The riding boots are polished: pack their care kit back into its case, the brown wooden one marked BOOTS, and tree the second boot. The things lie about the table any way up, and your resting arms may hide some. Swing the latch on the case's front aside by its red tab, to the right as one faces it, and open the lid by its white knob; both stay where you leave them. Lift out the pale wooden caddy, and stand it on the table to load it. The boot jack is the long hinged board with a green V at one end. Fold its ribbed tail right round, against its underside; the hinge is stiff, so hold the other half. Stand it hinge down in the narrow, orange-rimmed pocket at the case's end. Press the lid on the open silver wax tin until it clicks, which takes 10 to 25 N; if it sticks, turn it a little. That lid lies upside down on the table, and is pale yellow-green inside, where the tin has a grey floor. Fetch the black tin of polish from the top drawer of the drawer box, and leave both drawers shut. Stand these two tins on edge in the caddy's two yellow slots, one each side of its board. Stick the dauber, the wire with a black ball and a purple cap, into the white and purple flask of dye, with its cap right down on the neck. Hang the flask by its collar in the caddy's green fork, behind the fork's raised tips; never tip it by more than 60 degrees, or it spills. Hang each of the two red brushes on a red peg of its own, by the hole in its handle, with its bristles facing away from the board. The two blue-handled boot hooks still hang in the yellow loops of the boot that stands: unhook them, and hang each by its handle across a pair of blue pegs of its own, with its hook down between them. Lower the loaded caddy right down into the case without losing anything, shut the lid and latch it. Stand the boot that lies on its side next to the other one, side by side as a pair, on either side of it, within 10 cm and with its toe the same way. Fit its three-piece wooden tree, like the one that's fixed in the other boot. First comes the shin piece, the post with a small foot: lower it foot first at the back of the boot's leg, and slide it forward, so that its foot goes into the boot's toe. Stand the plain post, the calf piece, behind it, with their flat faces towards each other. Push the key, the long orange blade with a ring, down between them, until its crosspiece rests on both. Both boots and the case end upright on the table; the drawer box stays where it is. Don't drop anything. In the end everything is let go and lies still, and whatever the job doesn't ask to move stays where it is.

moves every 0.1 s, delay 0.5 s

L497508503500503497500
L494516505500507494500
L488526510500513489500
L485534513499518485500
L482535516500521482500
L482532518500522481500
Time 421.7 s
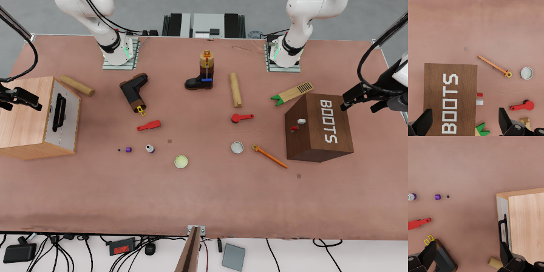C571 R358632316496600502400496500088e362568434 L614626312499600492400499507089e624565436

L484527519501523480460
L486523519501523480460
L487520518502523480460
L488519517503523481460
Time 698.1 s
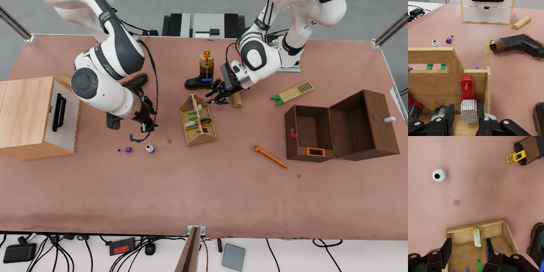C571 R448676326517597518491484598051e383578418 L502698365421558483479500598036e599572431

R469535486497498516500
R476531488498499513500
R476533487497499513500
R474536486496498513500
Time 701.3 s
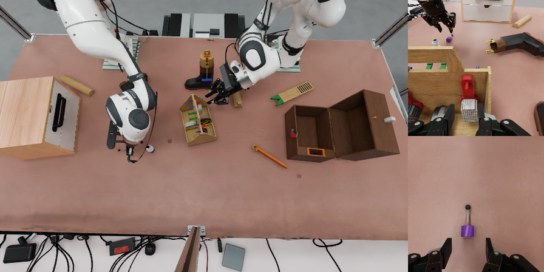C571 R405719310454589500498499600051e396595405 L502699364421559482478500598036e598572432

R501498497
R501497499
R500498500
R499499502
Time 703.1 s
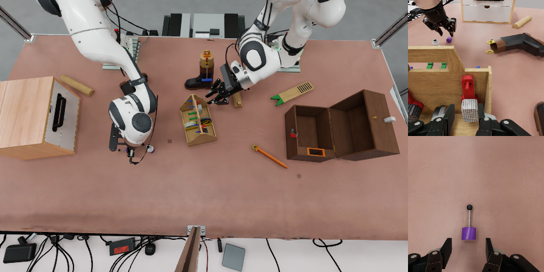C571 R403723310452588499496499600051e397598403 L502699364421559483478500598036e598572432

R496511499
R496511499
R495511499
R496509499
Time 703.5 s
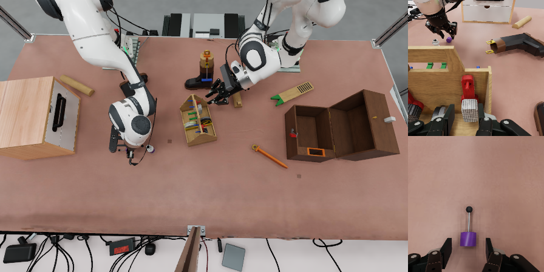C571 R401729309452588499496499600051e397600402 L502699364421559483478500598036e598572432

R498507499
R499505499
R500503499
R500503499
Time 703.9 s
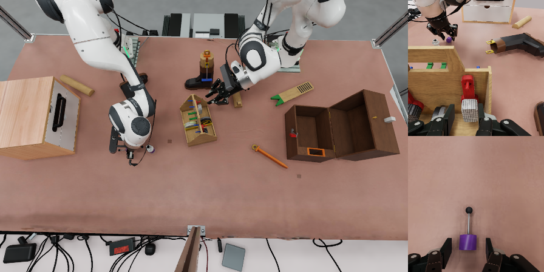C571 R399731309452588499496498600051e397601401 L502699364421559483478500598036e598572432

R500503499
R500502500
hold
hold
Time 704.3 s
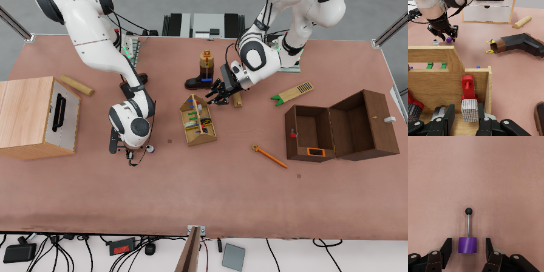C571 R399733309452588499496498600051e397602400 L502699364421559483478500598036e598572432

R501499502
R501498502
R501498502
R501498502
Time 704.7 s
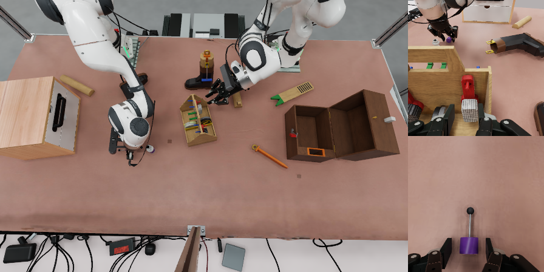C571 R398733308453588498495500600051e397602400 L502699364421559483478500598036e598572432

R501498502
R501498502
R501498502
R500498501500500500460
R500498501500500500460
R499499501500500500460
R499500501500500500466
R500500500500500500475
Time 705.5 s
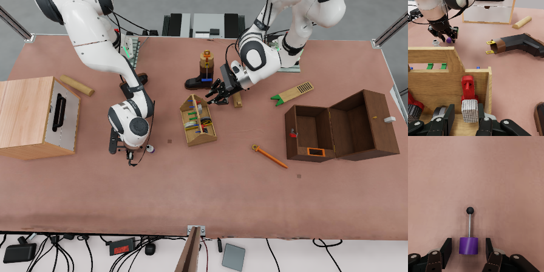C571 R399734309453588498495500600051e397602400 L502699364421559483478500598036e598572432

R500500499500500500475
R501500499500500500475
hold
hold
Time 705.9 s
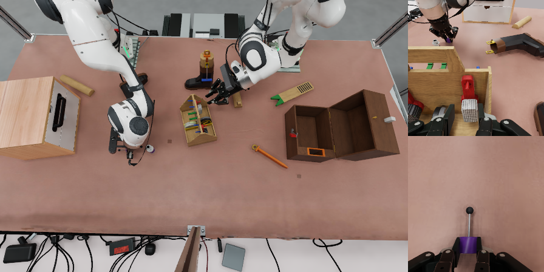C571 R399733309453588498495500600025e396601400 L502699364421559483478500598036e598572432

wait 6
R500489499
R500478499
R500464499500500499490
R499453502501500498490
R500449505503500492490
R501450508504499486490
R505453511506499479490
R507455513506499475490
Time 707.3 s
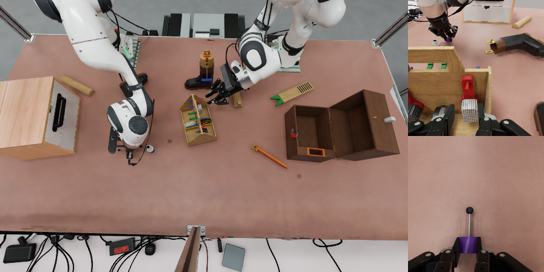C571 R399732309454589497495500600025e396600401 L502699364421559483478500598036e598572432

R514456513506498472490
R519457511505498471490
R526461510504497471490
R531464509504497471490
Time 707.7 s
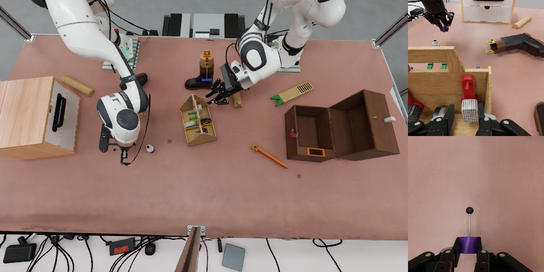C571 R400716306460592496495502600025e391592405 L502699364421559483478500598036e598572432

R536472508504496472490
R538478508504496472490
R537487507504496472490
R535493507504497471490
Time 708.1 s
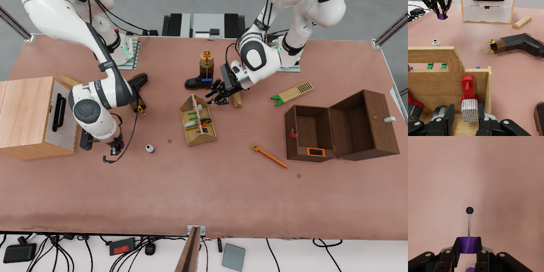C571 R403702307486599500494499600025e381583410 L502699364421559482478500598036e598572432

R530499506505497471490
R527503505505497471490
R523507504505498471490
R522510502504498471490
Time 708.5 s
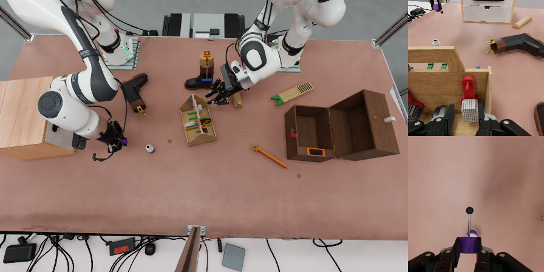C571 R412692307513599502490499600025e375579413 L502699364421559482478500598036e598572432

R521513500504498470490
R520514499504499470490
R518513498504499470490
R517512496504499469490
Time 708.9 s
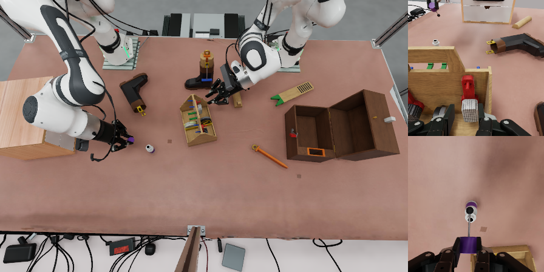C571 R420690308536593505488499599025e372579413 L502699364421559482478500598036e598572432

R516512494504500471490
R515512491503500474490
R514511489502500479490
R514509488501500483490
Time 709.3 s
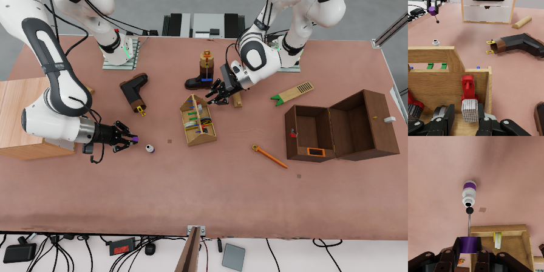C571 R424691310560580509486500599025e367582409 L502699364421559482478500598036e598572432

R514508488501501486490
R513507489501501488490
R511507490501501489490
R509505490500501490490
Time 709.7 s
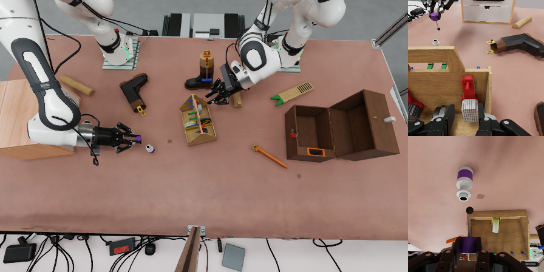C571 R427696312579561513485499599025e361588402 L502699364421559482478500598036e598572432

R508503489500501491490
R507501489500501493490
R507500490500501493490
R506499490500501494490
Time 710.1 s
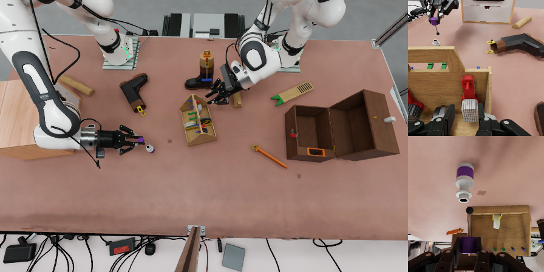C571 R429699311583553514484499599025e359592398 L502699364421559482478500598036e598572432

R506500491500501494490
R505502492500501495490
R503503494500501496490
R501502497
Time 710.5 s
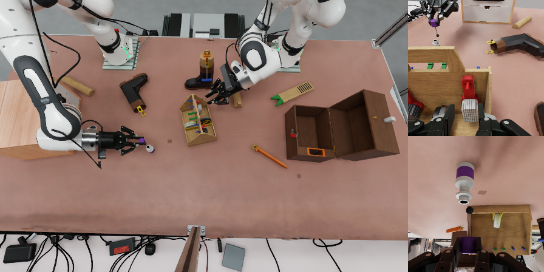C571 R429700311585551514484499599025e358594397 L502699364421559482478500598036e598572432

hold
hold
R500497501
R500498502
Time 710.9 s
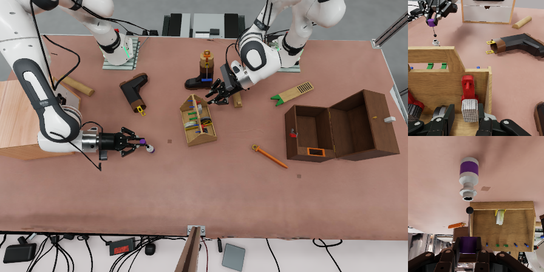C571 R431699309587547513485500599025e358595396 L502699364421559482478500598036e598572432

R500498502
R500499503
R500499503
R500499503
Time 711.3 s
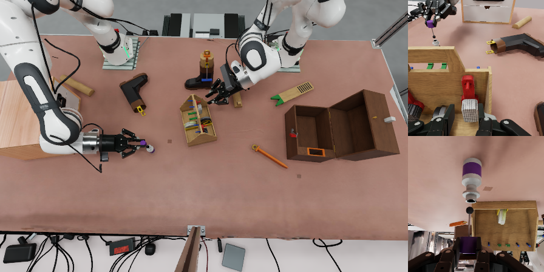C571 R431700308588546513485500599025e358597394 L502699364421559482478500598036e598572432

R500499503
R500499503
R500501503500500502490
R500504503500500503490
R500505503500500503490
R500505503500500503490
R500505503500500503490
R500505502500500503490
R499505502500500503490
R499505502500500503490
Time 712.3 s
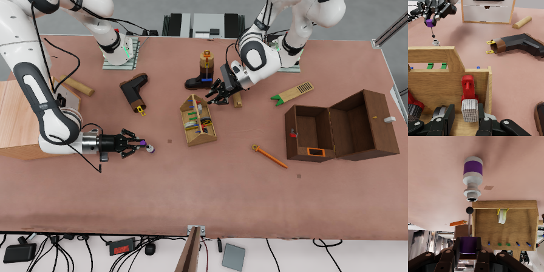C571 R431700308588546513485501599025e358597395 L502699364421559482478500598036e598572432

R499505502500501503490
R498504501
R498503501
R498501501
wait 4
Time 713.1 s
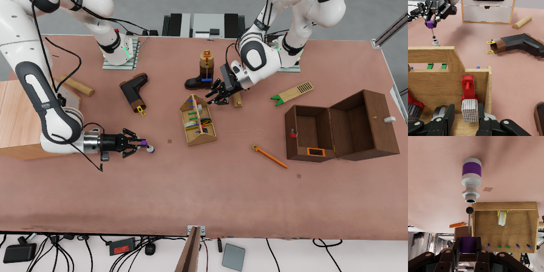C571 R431701309587547512486501599025e358596395 L502699364421559482478500598036e598572432

hold
hold
hold
hold
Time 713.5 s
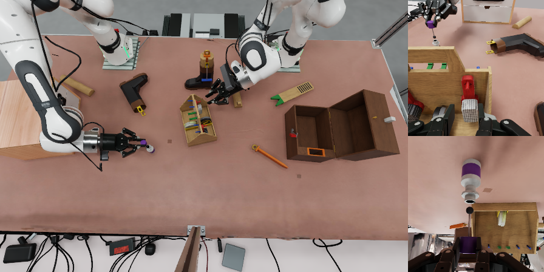C571 R431701309587548512486501599025e358596395 L502699364421559482478500598036e598572432

R500504499
R500507499
R500509499
R501512499
R501514499
R501515498
R502513497
R502511497
R502510496
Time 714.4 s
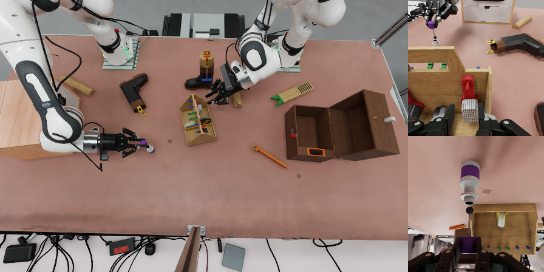C571 R431701309587548512486500599025e358596395 L502699364421559482478500598036e598572432

R502510496
R502510496
R502510496
R502510496
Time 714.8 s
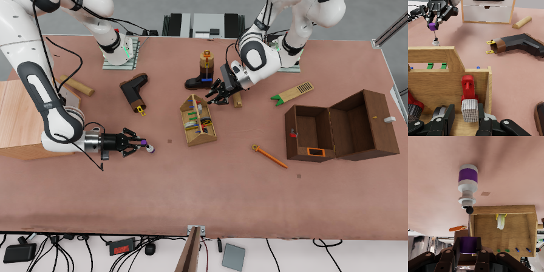C571 R431703310586549512486499599025e359596395 L502699364421559482478500598036e598572432

R502510496
R501509497
R501507497
R501500496
R501493495
R501490496
R501490499
R501493502
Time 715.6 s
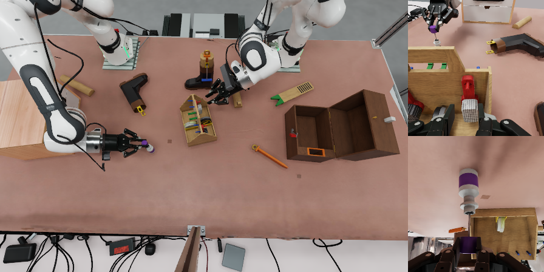C571 R431706310586549513486499599025e359598394 L502699364421559482478500598036e598572432

R501495504
R500496505
R499496505
R499496504
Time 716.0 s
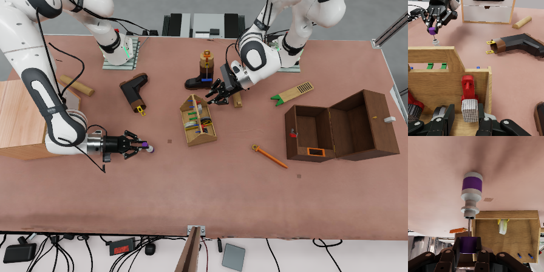C571 R431707308587548512486501599025e358599393 L502699364421559482478500598036e598572432

R499497504
R498498503
R498499503
R498500503
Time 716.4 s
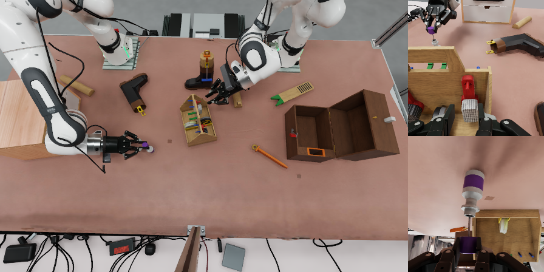C571 R431706308587548512486501599025e358599393 L502699364421559482478500598036e598572432

R498500503
R498500502
hold
hold
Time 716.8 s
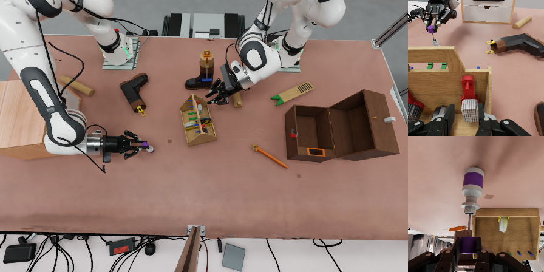C571 R431705308587548512485501599025e358599393 L502699364421559482478500598036e598572432

hold
hold
hold
R501505499
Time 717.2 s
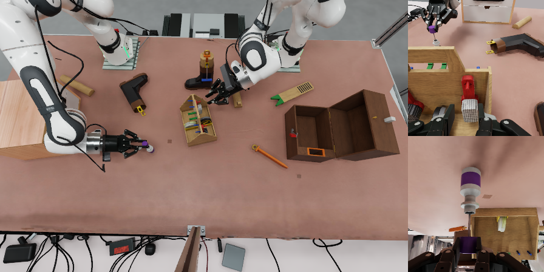C571 R431705309587548513486500599025e358598394 L502699364421559482478500598036e598572432

R501510499
R501510499
R500513498
R500515497
R500517496
R500519495
R500520494
R500521493
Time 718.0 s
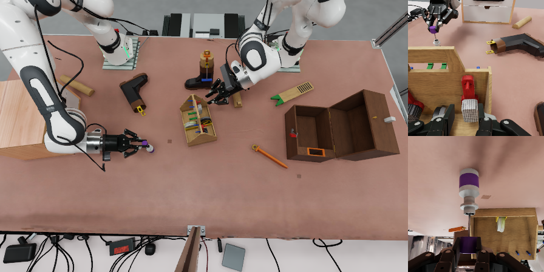C571 R431706310587548513486499599025e358598394 L502699364421559482478500598036e598572432

R500519492
R500516492
R500513491
R500511491497500500490
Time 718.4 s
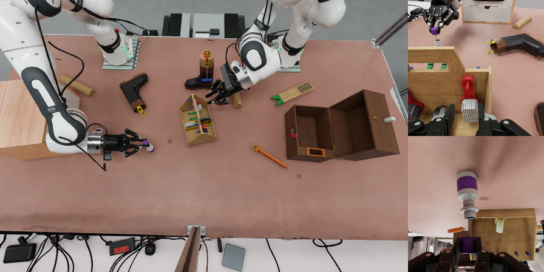C571 R431707311587548514486498599025e358599393 L502699364421559482478500598036e598572432

R500511490497500500490
R500511490497500500490
R500510491
R501507492
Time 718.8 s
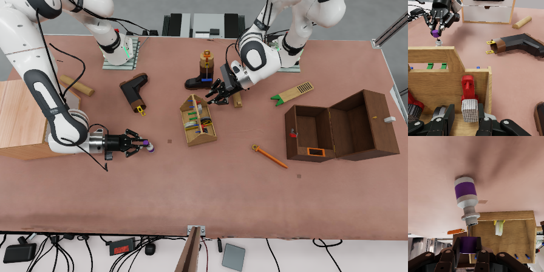C571 R431709311587548514486497599025e358600393 L502699364421559482478500598036e598572432

R502504494
R502501496
R502499498
R502498500
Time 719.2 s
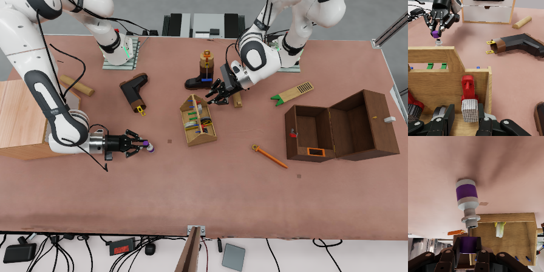C571 R430711311587548513486499599025e358600392 L502699364421559482478500598036e598572432

R502498502
R502498502
R501499502
R500499502
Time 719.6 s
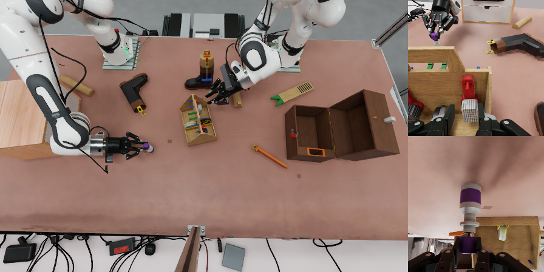C571 R430713309587548512486500599025e358603391 L502699364421559482478500598036e598572432

R499499502
R499499502
R499499502
R499499502
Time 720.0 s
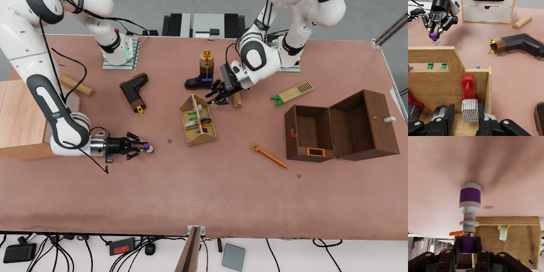C571 R431713309587548512486500599025e358603391 L502699364421559482478500598036e598572432

R499501501
R499504501
R499504501
R499503501
R499503501
R499503501
R499503501
R499503501
R500503501
R500503501
R500503501
R500502501
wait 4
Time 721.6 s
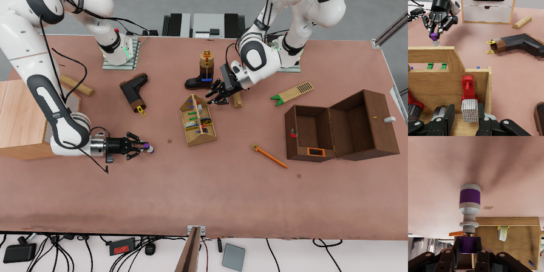C571 R431713309587548513486500599025e358603391 L502699364421559482478500598036e598572432

R500503500
R500506500
R500506500
R500508499
R500509498
R500507498
R501505497
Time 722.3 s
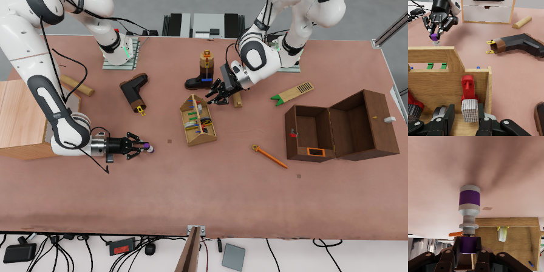C571 R431714309587548513486500599025e358603390 L502699364421559482478500598036e598572432

R501503496
R501501496
R501501496
R501501496
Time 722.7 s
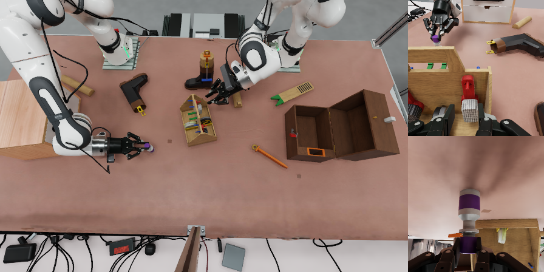C571 R431716310587548513486499599025e358604390 L502699364421559482478500598036e598572432

R501501496
R501501496
R500501496
R500501497
R500501497
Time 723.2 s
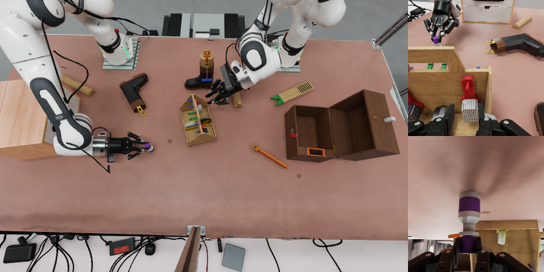C571 R431716310587548513486499599025e358604390 L502699364421559482478500598036e598572432

R500501498
hold
hold
hold
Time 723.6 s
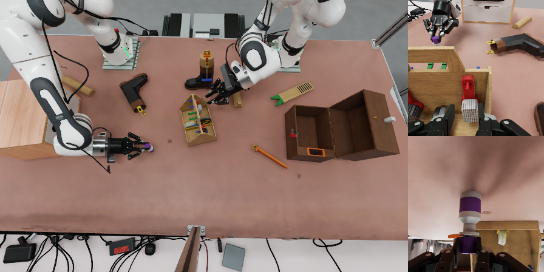C571 R431716309587548513485500599025e358604390 L502699364421559482478500598036e598572432

hold
hold
hold
hold
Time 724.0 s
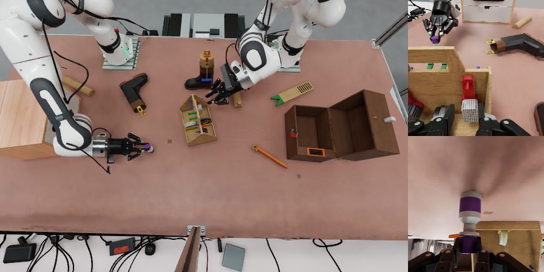C571 R431716309587548512486500599025e358605390 L502699364421559482478500598036e598572432

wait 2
R500501501500500500514
R500501501500500500514
R500501501500500500514
R500500501500500500507
R500497499
R500493498
R500493497
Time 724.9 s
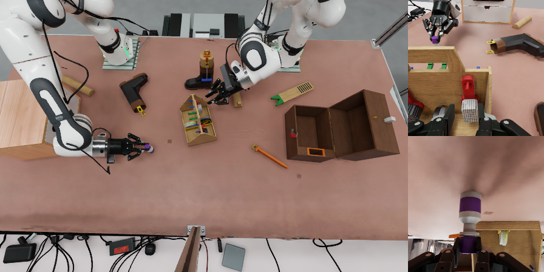C571 R431716309587548512486500599028e358605389 L502699364421559482478500598036e598572432

R500494499
R500495501
R500496503
R500496503
